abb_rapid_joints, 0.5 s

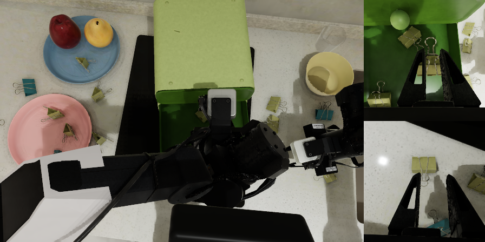R joints 10 109 -66 30 31 -97, 307 -194 83, -12 54 -83, 97 25 3, 27. L joints -64 117 -91 19 52 -47, 337 -22 205, 71 -6 -70, 4 -99 13, 15. Camera 170 40 760, 28 2 -96, 9 -100 0
T_ROB_R: MoveAbsJ [9.5,109.1,-66.1,30.3,30.8,-96.6], vmax, fine, tool0;
T_ROB_R: g_MoveTo 26.7;
T_ROB_L: MoveAbsJ [-64.1,116.8,-91.4,19.5,52.1,-46.8], vmax, fine, tool0;
T_ROB_L: g_MoveTo 15.4;

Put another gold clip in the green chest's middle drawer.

T_ROB_R: MoveAbsJ [7.9,112.1,-67.3,32.5,31.9,-101.5], vmax, fine, tool0;
T_ROB_R: g_MoveTo 26.1;
T_ROB_L: MoveAbsJ [-63.4,120.9,-94.6,17.0,52.9,-47.3], vmax, fine, tool0;
T_ROB_L: g_MoveTo 0.0;
